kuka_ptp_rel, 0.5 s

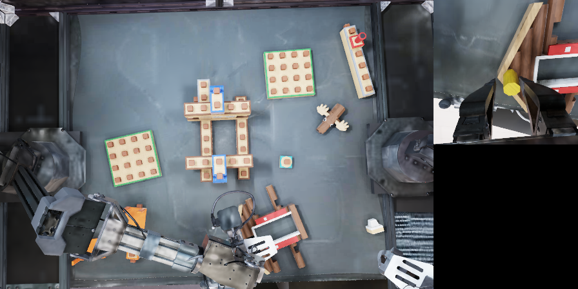R joints 60 -19 28 0 80 1, -218 -344 189, -1 0 -100, -51 -86 1, 57. L joints -22 44 -30 0 75 -133, -219 -34 38, 1 -1 -100, 34 -94 1, 34. Camera -8 15 856, 7 1 -100, -3 -100 -1

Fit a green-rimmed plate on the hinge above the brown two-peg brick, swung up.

R: GRIP(58.3)
L: PTP_REL {A1 0.31, A2 -2.24, A3 -4.11, A4 -0.27, A5 6.18, A6 1.55}
L: GRIP(35.3)
